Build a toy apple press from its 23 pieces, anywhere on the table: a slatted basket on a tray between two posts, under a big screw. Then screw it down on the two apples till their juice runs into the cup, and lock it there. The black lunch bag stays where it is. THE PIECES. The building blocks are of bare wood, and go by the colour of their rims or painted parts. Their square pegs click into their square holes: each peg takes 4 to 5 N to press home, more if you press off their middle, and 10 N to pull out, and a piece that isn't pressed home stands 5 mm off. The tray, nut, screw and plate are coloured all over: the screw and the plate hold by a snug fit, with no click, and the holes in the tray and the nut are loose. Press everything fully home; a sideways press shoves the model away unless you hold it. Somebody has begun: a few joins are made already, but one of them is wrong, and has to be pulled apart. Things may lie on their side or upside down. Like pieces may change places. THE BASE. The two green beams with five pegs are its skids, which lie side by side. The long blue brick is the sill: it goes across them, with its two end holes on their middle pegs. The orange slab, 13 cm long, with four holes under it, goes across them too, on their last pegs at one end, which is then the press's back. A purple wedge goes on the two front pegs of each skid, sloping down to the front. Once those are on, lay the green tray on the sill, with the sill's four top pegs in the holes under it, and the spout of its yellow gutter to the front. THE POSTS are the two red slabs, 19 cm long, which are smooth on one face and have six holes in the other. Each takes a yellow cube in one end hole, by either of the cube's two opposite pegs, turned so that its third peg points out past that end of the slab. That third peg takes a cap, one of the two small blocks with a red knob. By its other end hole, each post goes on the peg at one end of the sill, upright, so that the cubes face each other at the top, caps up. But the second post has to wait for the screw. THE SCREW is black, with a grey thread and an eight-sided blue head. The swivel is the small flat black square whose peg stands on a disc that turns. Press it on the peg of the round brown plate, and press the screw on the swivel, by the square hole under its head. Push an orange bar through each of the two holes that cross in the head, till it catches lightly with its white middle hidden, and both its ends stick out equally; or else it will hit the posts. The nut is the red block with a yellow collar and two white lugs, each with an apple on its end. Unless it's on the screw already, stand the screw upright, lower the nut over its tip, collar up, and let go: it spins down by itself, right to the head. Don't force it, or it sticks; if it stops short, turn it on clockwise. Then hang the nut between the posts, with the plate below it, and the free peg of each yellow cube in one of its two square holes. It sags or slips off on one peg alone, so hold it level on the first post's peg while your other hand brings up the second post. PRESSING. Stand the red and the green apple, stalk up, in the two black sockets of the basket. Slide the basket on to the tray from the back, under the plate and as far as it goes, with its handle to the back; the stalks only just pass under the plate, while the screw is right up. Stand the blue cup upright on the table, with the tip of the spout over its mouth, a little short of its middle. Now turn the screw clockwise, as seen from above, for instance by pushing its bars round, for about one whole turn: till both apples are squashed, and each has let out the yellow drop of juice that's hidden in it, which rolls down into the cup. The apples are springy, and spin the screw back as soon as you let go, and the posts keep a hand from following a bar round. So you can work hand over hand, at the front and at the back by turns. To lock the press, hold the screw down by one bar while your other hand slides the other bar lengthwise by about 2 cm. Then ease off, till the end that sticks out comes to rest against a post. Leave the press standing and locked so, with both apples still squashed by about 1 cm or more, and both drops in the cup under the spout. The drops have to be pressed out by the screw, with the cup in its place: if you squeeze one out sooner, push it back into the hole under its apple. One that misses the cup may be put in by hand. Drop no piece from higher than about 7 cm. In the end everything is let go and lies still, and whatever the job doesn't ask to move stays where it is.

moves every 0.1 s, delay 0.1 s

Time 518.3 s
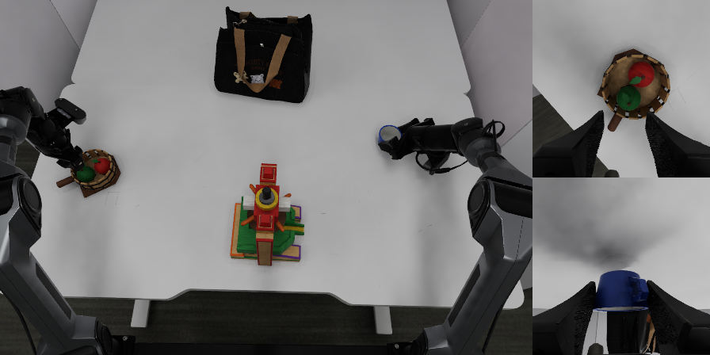C564 R581703378458578547426501432057 L387691357499600504583503444048

R473498463499487503500 L499504496500483495500
R479498473499490503500 L499504496500487496500
R478498472499490503500 L499505496499487496500
R476498469499488503500 L499505497499486496500
